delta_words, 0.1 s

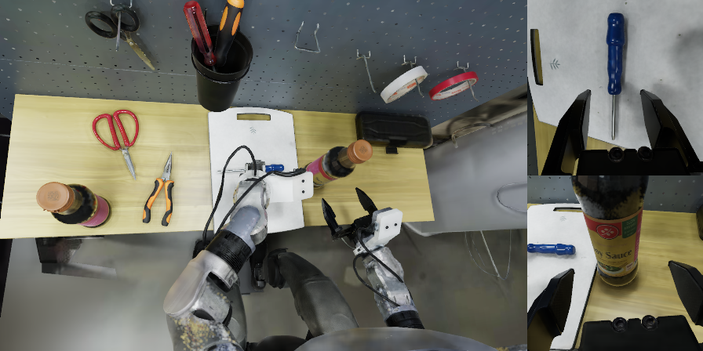R 335 616 97, -29 35 89, 95 2 30, 83. L 157 646 147, 25 86 43, 12 42 -90, 44. Camera 716, 25 95 21, 97 -25 0

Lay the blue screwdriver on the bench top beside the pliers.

R right 0 tipaway 0 L right 4 down 19 away 9 tipaway 0 close 6
